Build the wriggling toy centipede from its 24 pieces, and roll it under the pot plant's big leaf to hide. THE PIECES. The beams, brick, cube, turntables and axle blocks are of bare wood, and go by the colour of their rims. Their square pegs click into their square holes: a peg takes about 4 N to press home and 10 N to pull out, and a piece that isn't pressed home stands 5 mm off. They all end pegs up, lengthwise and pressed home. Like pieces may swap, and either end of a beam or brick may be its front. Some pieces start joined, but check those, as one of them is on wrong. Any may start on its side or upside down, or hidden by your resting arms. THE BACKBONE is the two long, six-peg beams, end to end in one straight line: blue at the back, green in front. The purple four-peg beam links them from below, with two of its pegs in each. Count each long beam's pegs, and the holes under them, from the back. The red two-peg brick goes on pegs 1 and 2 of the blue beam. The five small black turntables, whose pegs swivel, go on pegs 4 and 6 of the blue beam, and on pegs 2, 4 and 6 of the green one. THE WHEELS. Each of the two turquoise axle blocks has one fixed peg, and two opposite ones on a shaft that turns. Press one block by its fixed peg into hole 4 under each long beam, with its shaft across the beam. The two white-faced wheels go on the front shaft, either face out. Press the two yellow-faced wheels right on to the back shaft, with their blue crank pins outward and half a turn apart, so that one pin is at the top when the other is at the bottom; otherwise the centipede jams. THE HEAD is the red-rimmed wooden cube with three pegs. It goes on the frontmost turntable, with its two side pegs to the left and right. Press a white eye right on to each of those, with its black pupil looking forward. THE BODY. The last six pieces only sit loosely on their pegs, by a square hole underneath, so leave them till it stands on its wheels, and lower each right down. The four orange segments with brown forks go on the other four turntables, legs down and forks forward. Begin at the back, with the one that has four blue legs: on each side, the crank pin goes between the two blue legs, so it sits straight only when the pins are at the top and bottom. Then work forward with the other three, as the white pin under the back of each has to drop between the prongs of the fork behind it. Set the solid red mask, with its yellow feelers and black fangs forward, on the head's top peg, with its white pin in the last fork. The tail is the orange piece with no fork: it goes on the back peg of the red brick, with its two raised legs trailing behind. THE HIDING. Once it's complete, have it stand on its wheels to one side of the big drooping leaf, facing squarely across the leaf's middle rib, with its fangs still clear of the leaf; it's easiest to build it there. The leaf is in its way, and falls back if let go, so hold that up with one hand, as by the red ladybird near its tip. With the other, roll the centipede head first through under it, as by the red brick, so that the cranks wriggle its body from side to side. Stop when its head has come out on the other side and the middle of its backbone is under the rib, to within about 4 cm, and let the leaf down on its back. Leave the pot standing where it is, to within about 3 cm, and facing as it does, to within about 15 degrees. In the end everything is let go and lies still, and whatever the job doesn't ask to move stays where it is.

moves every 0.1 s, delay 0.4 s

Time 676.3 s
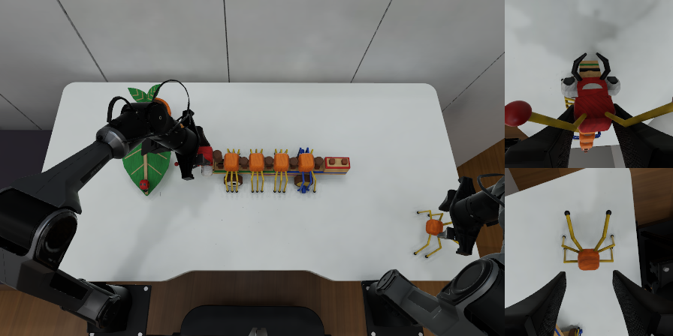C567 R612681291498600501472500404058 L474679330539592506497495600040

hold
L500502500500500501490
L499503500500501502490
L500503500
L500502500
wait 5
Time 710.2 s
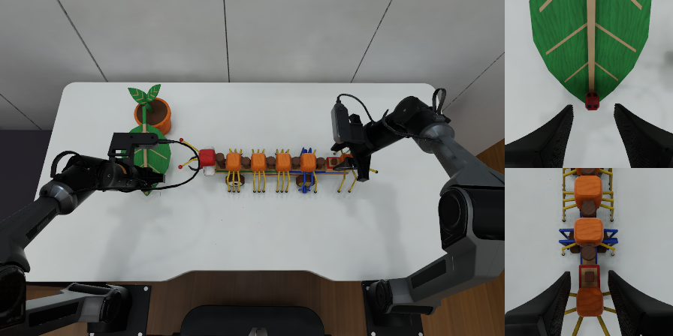C567 R553685331457590500503501600046 L431690317499597524600502498048

R494506499 L501514496
R494506499 L501514496
R493507499 L501515496
R493508499 L500516495
R494505499 L500513495
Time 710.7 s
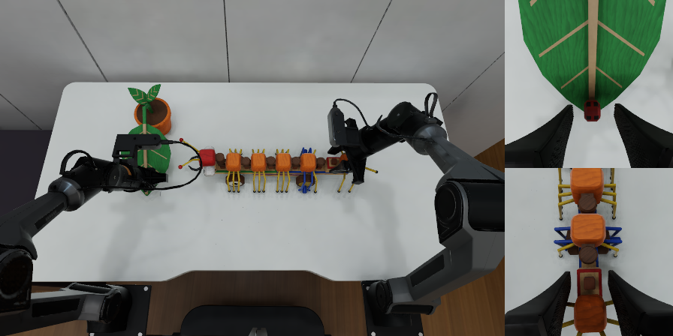C567 R552689331457590500503501600046 L431694318499597525600502499048

R495503499 L500510494
R496501500 L500508494
R497500499 L500508494
R497500499 L500507494
R497500499 L500507493
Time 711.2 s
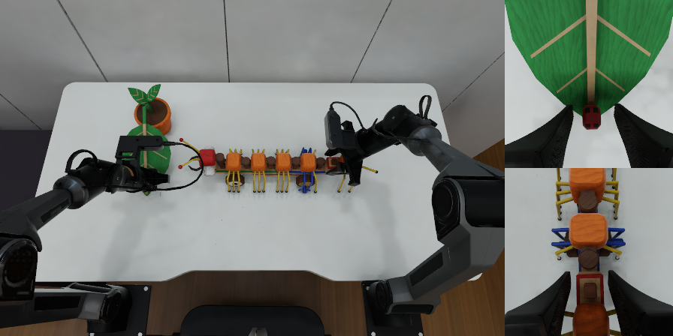C567 R551691331457590500503501600046 L431697319499597525600502498048

R497500499 L500507493
R497499499 L500507493
R497500499 L500507493
R497500499 L500507494
R498499499 L500506495
R498499499 L500504497
R498500499 L500502498
L500502498
L500502498
